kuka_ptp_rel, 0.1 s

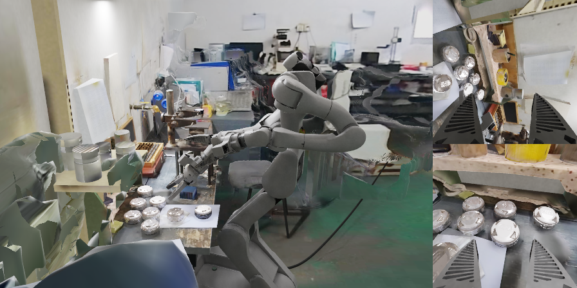R joints -65 -15 -53 -91 41 -41 -24, 556 128 74, 62 40 -67, 55 -84 0, 111. L joints 154 -17 -14 -165 -98 22 25, 364 252 362, 94 -2 -35, 35 -3 94, 119. Camera -328 1662 974, 36 -87 -34, -92 -38 0

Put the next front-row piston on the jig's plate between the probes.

R: PTP_REL {A1 0.03, A2 0.09, A3 -0.07, A4 0.19, A5 -0.06, A6 0.16, A7 0.08}
R: GRIP(112.2)
L: GRIP(119.3)
